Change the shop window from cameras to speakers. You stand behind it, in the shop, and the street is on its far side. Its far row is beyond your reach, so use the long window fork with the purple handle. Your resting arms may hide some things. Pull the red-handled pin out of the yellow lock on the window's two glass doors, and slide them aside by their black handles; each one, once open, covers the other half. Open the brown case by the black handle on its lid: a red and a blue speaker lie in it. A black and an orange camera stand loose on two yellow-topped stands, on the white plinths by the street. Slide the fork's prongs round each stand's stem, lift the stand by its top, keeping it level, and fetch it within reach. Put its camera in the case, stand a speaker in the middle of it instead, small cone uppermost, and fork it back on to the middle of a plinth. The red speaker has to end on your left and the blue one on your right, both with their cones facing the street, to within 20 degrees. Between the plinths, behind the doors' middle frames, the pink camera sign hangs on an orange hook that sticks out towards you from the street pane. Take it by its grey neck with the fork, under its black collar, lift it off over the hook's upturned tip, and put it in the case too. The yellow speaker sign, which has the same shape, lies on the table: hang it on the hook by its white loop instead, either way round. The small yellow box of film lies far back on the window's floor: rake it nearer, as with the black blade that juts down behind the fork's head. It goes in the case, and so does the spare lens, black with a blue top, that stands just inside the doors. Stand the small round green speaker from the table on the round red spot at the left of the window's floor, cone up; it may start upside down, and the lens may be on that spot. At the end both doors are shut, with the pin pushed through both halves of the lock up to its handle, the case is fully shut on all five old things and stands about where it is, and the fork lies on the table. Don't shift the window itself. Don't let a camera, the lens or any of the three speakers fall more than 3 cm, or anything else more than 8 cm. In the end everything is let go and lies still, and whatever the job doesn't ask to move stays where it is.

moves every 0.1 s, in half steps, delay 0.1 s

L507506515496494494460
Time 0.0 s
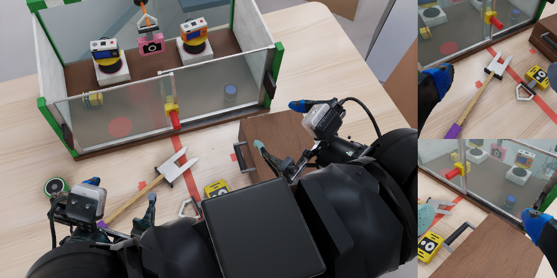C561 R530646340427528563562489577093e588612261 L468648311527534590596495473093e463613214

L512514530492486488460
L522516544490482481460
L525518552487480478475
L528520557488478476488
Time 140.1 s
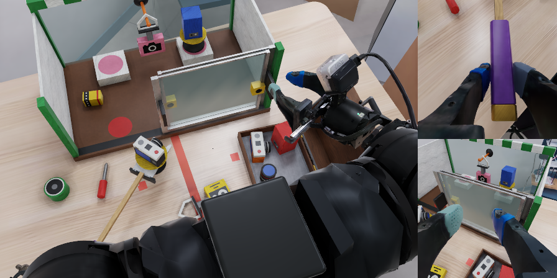C561 R530627349432521570572501570033e594608267 L448679283537556574589501455020e441603222

L542508548503522497490
L538512553501518496490
L530510545503514497490
L520518533503508499490
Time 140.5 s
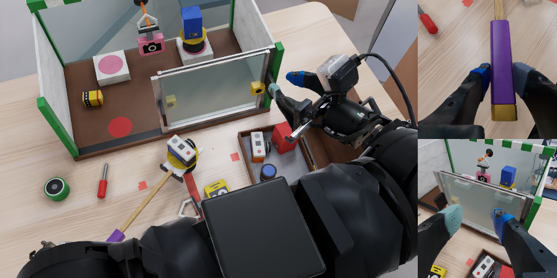C561 R530627349432521570572501570033e594608267 L455681291548555568581501442020e441608226

L514524525
L510516514501502498490
L505516504e495508519
L504518501e493508519
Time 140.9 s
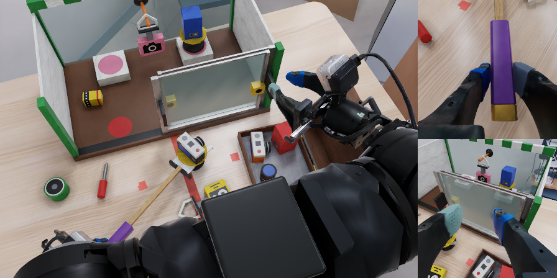C561 R530627349432521570572501570033e594608267 L457685296550555567580501440020e442613230

L503518499
L500512500
L500512500
L502514501
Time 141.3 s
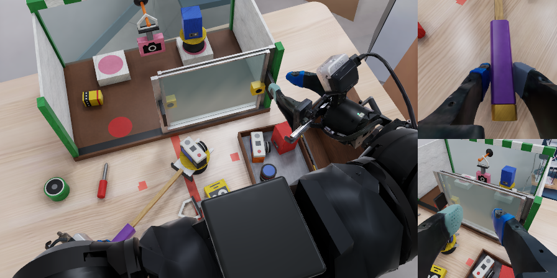C561 R530627349432521570572501570033e594608267 L457689296551555567579500439020e442615233

L503516499
L503514499
L501510498
L503504499
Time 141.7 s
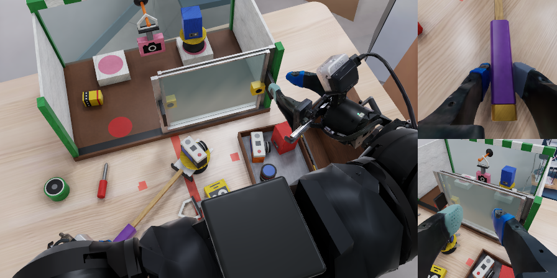C561 R530627349432521570572501570033e594608267 L457691296551554567580500440020e443617234

hold
Le492496504
Le492496504
L503500497
